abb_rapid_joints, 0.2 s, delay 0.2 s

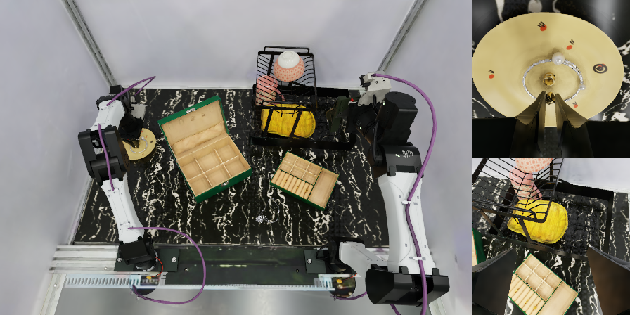R joints -3 62 74 -31 -14 -3, 337 -282 346, 93 20 -31, 20 -98 -3, 84. L joints 13 132 109 -58 3 23, 436 420 25, 16 0 -99, -16 -99 -2, 10. Camera -164 4 951, 50 2 -86, 1 -100 -1
T_ROB_R: MoveAbsJ [-2.7,61.8,73.9,-30.9,-14.0,-2.7], vmax, fine, tool0;
T_ROB_R: g_MoveTo 83.6;
T_ROB_L: MoveAbsJ [13.3,132.1,109.3,-58.4,2.6,22.9], vmax, fine, tool0;
T_ROB_L: g_MoveTo 10.4;

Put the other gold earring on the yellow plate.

T_ROB_L: MoveAbsJ [13.5,133.1,108.9,-57.7,4.0,23.4], vmax, fine, tool0;
T_ROB_L: g_MoveTo 21.1;
